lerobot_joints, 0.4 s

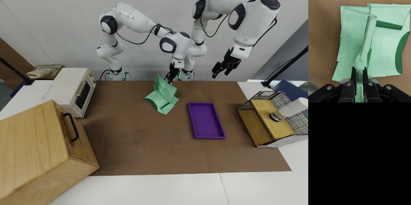R joints 34 19 27 -95 -18 107 21, 360 136 159, 14 -12 -98, 72 -67 18, 11. L joints 1 -7 -4 -98 -2 88 -18, 509 387 354, -2 -1 -100, 32 -95 0, 89. Camera 1017 -31 799, -58 4 -82, 2 100 4
{"right_j1.pos": 34.3, "right_j2.pos": 18.8, "right_j3.pos": 26.6, "right_j4.pos": -95.1, "right_j5.pos": -18.0, "right_j6.pos": 107.0, "right_j7.pos": 20.9, "right_grip.pos": 13, "left_j1.pos": 1.2, "left_j2.pos": -6.5, "left_j3.pos": -4.4, "left_j4.pos": -97.5, "left_j5.pos": -2.0, "left_j6.pos": 88.5, "left_j7.pos": -17.9, "left_grip.pos": 100}

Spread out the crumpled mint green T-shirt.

{"right_j1.pos": 31.2, "right_j2.pos": 20.7, "right_j3.pos": 25.3, "right_j4.pos": -100.1, "right_j5.pos": -18.6, "right_j6.pos": 114.2, "right_j7.pos": 18.6, "right_grip.pos": 0, "left_j1.pos": 1.2, "left_j2.pos": -6.5, "left_j3.pos": -4.4, "left_j4.pos": -97.5, "left_j5.pos": -2.0, "left_j6.pos": 88.5, "left_j7.pos": -17.9, "left_grip.pos": 100}
